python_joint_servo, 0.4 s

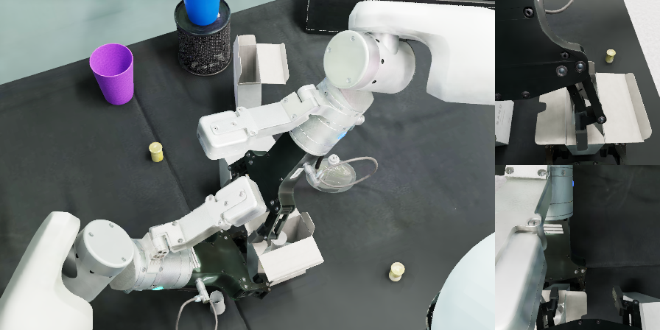R joints 81 29 -95 -82 45 33 44, 438 43 122, -2 55 -83, 100 4 0, 70. L joints -38 39 56 -85 -18 14 -55, 395 41 48, 2 -76 -64, -100 -3 0, 36. Camera 6 207 961, 50 -19 -85, -36 -93 0
right.servo_j([1.408, 0.503, -1.655, -1.437, 0.781, 0.570, 0.770])
right.gripper.move(0.070)
left.servo_j([-0.656, 0.678, 0.984, -1.476, -0.321, 0.244, -0.955])
left.gripper.move(0.036)

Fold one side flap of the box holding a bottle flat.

right.servo_j([1.394, 0.684, -1.610, -1.506, 0.775, 0.453, 0.850])
left.gripper.move(0.033)
